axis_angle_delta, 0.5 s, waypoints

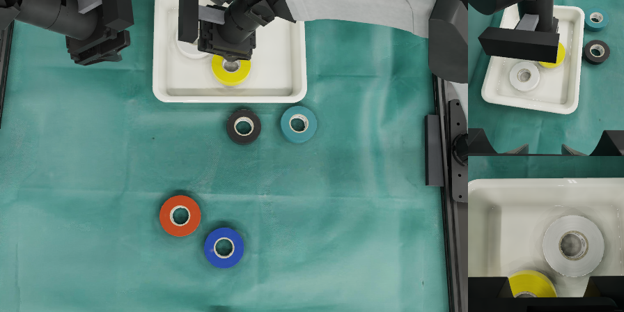R 184 -13 30, -1 40 -92, 100 2 0, 24. L 135 184 156, 13 -57 -81, -99 -16 -5, 41. Camera -155 8 797, 17 -3 -98, 1 -100 4

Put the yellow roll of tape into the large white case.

right position: 0.0 -0.1 -0.2; rotation: -0.75 0.50 -0.44 0.3; gripper: 0.0
left position: 0.0 0.0 0.0; gripper: 4.2
